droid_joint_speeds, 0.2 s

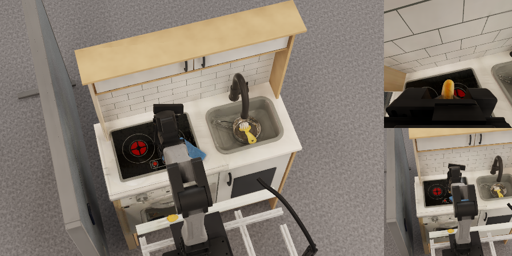R joints -1 97 46 9 1 12, 409 -2 46, 75 -3 -66, -17 -97 -15, 26. Camera -424 135 1727, 44 -13 -89, -27 -96 0

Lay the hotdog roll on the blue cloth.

[-0.78, -0.28, -0.10, -0.62, -1.19, -1.43, 0.73]
